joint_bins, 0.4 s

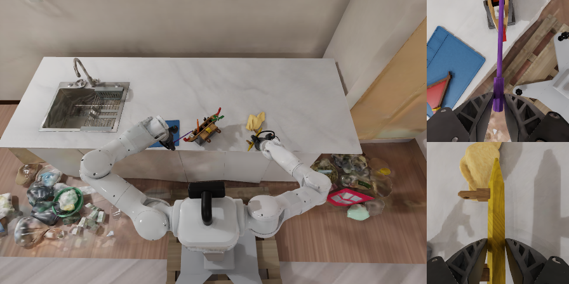R joints -28 -26 4 -88 140 6 -22, 540 -277 44, 63 23 -74, -41 -71 -57, 20. L joints -43 -41 50 -102 -83 54 -20, 451 219 192, 19 -9 -98, -81 -58 -11, 12. Camera -182 -29 1351, 48 1 -88, -2 -100 -2

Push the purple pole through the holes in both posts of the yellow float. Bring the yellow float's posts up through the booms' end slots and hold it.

109 124 130 113 135 93 159 0 128 119 136 110 56 122 187 0
